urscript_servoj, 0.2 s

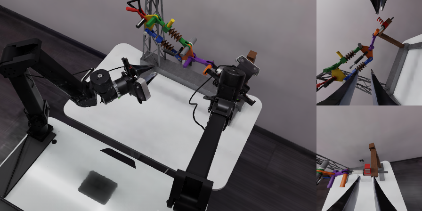R joints 8 61 56 -23 -1 22, 355 -260 340, 87 12 -48, -5 -94 -33, 27. L joints -57 86 29 64 -25 69, 291 -3 298, 84 -53 8, -17 -40 -90, 29. Camera -399 -397 1233, 51 27 -82, 48 -88 0
servoj([0.1316, 1.0573, 0.9845, -0.4090, -0.0091, 0.3765]) # right
rq_move(177) # right
servoj([-1.0018, 1.5043, 0.5148, 1.1172, -0.4365, 1.2042]) # left
rq_move(171) # left

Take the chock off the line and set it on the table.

servoj([0.1303, 1.0802, 0.9850, -0.3816, -0.0070, 0.3790]) # right
rq_move(173) # right
rq_move(167) # left
